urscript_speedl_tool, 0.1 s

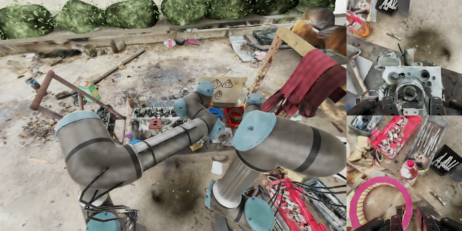R 472 851 506, 18 97 -18, -71 0 -70, 27. L 132 732 497, -1 100 -1, -91 -1 -42, 45. Camera 924, -1 77 63, 100 2 0

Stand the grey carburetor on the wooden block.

speedl(in_tool([0.000, 0.000, 0.000, 0.00, 0.00, 0.00]), a=5) # right
rq_move(178) # right
speedl(in_tool([0.000, 0.000, 0.000, 0.00, 0.00, 0.00]), a=5) # left
rq_move(243) # left
